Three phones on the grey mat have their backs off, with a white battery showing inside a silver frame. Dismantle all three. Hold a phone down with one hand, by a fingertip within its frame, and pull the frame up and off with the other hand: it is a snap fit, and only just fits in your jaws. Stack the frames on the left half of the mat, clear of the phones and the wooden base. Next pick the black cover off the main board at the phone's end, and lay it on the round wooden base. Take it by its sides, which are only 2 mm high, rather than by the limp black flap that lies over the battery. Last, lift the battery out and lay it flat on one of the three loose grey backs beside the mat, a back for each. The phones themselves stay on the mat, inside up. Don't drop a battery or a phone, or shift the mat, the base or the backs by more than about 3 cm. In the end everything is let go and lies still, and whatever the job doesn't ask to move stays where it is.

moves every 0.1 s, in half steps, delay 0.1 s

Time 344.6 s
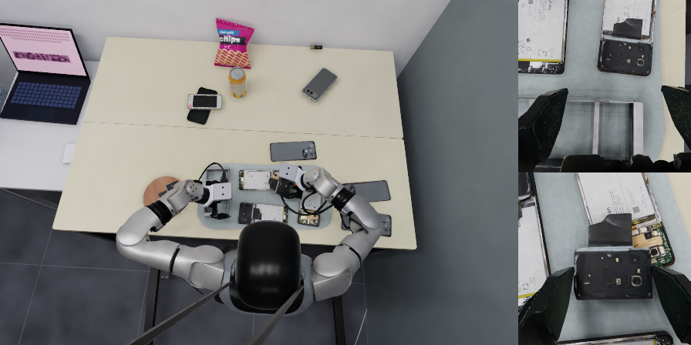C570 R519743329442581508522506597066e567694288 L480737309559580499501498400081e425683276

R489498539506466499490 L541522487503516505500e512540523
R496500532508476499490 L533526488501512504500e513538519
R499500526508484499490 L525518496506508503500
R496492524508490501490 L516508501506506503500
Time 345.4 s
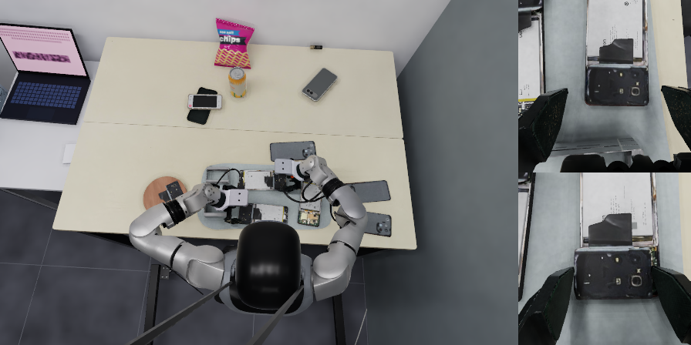C570 R517746334441581497503505600066e559695293 L489743306558581494493498400081e428691281

R498496512 L513512498504506501500
R498498512 L513512498504506501500
R498498510 L511510498504504501500
R498498510 L506506499
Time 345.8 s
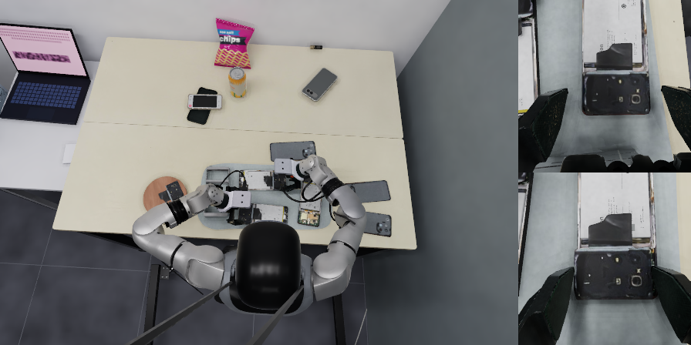C570 R517746334440580498502505600066e559696293 L491744305559581493491498400081e429692282

R499498508
R501498508
R499496506
R499496506
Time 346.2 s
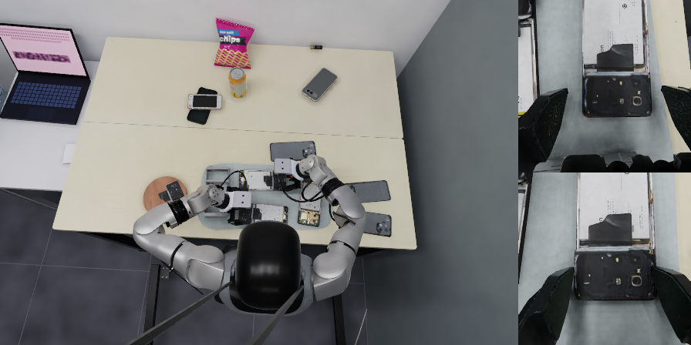C570 R517746334440580498502504600066e559696293 L491745305558581493491499400081e430693282

R499498506
R501498506
R501498506
R499496504
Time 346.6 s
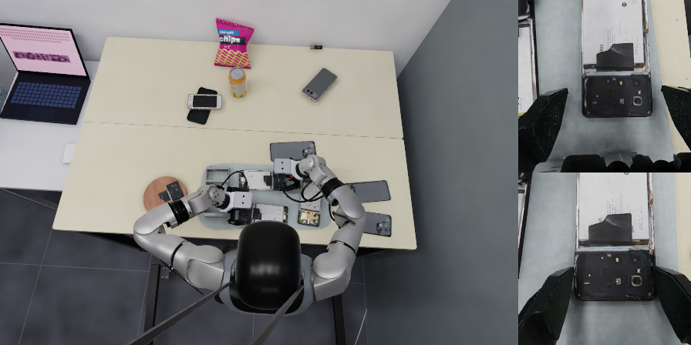C570 R517746334440580498502504600066e558696293 L491745305558581494490499401081e430693282

R499496504
R499498504
R501496504502500500517 L498498498500502500488
R501496504502500500517 L495498495500502500488
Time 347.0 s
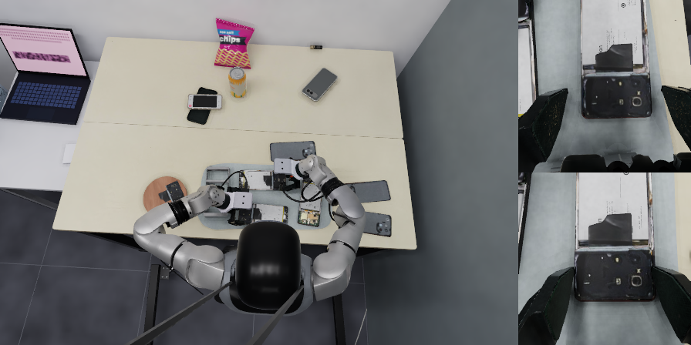C570 R517747334441580498502504600069e558696293 L491745305558581493490499401076e430693282

R499490504502500500511 L495504495500502500493
R497482504 L496510497
R495480503 L498514498
R495474503 L498516502
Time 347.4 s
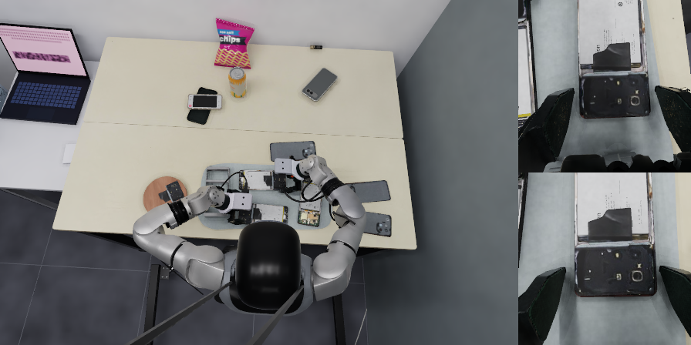C570 R518747334442581498503504600080e559695293 L491745304558581493488500401070e429693282

R495474503 L496518501
R493472505 L496518501
R489478504 L496512499
R491482504 L498506500
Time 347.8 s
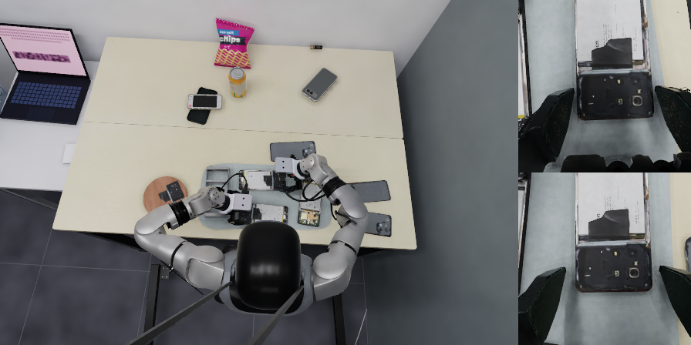C570 R518745335443582499503503600080e560694293 L491748304558581493488500401070e430694282

R493484503
R493484505
R493486505
R491486504
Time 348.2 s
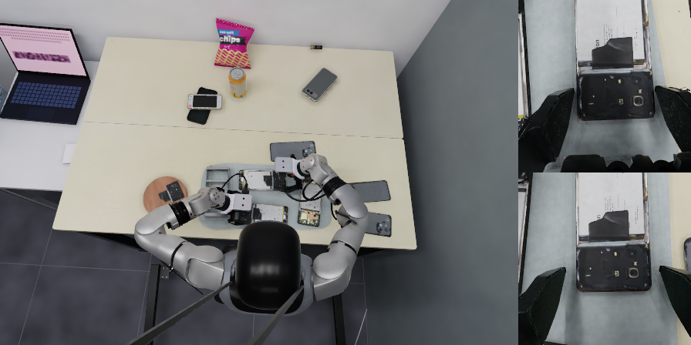C570 R518744335443582499503503600080e560694293 L491748305558581493488500401070e430695282

R493490503
R496494501
R498496502
hold
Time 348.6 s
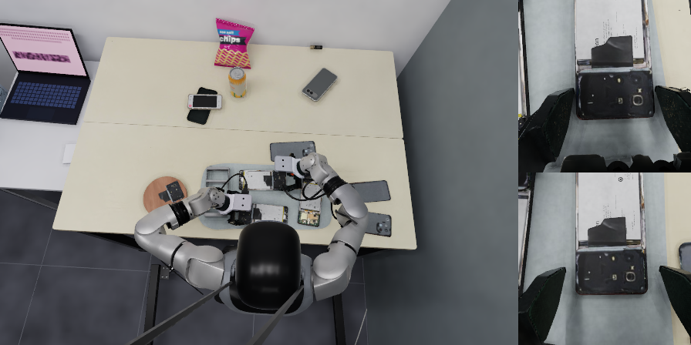C570 R517743335441581499503503600080e560694293 L491748304558581493489500401070e430695282

hold
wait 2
L500502500
hold
L498506500
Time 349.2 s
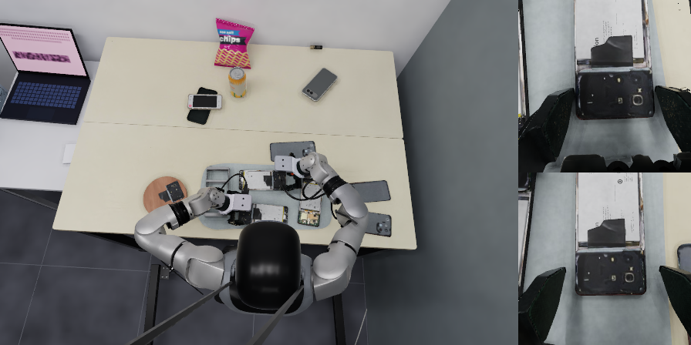C570 R517742335441581499503503600080e560694293 L490748304558581493489499401070e430695282

L498510500
L500508500
hold
hold
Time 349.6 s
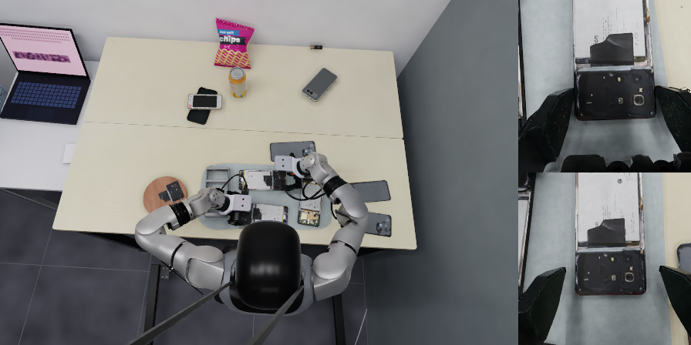C570 R517742335441581499503503600080e560694293 L490749304558581493489500401069e430695282

hold
L500502500500500502483
L500502500500500502484
L498502498500500502488
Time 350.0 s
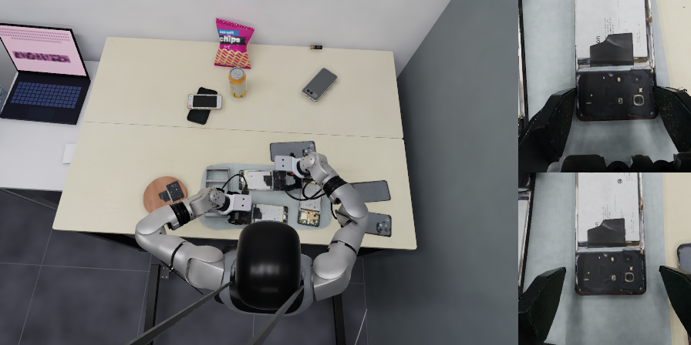C570 R517742335441581499503503600080e560694293 L491749305558581494489500401066e430695282

L496502497500500502488
L498500500500500500488
L498500498
L498502500
L498500500
L498500500
R496500489 L496484499
R494500479500502498500 L496466499
R489502472499502496500 L486442499498490500490
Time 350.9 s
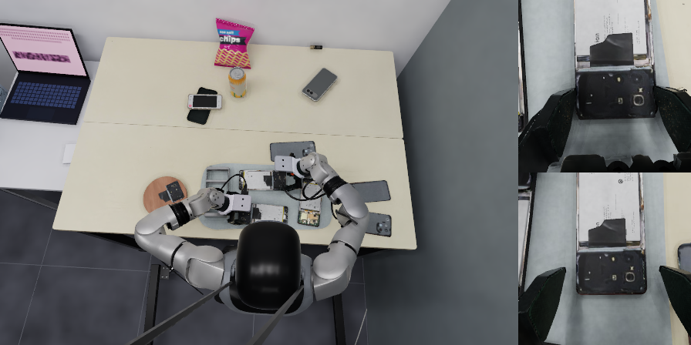C570 R517742334441581500503502600080e560693293 L489749304556583493489499401066e429693281

R489504472 L480422507501482494490
R492504476 L478424508503480494490
R495506473499502496500 L468444508503472492490
R493506470 L450464509501464492490
